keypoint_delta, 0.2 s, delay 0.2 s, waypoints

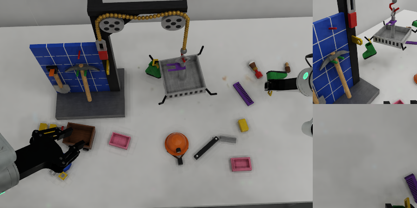R 273 728 356, -17 91 39, -99 -17 -3, 22. L -164 651 205, 58 59 56, 70 0 -72, 30. Camera 794, 0 92 40, 100 0 0

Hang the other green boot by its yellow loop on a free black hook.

R451499506448469543490446570 L500501499497498505503499498
